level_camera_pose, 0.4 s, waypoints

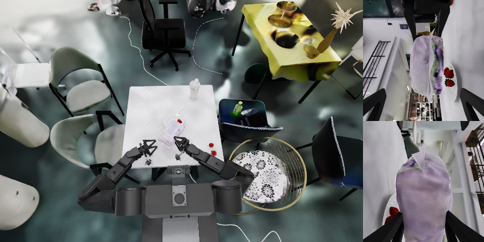R -33 1190 578, -80 2 60, -2 -100 1, 48. L -165 1181 539, 87 0 50, 0 100 0, 93. Camera 1307, 1 85 52, 100 -1 0
R492797394420502560498400501048 L459795385587500550500600500093

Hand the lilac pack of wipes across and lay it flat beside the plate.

R491797394420501560499400500035 L477796395587501550499600500094
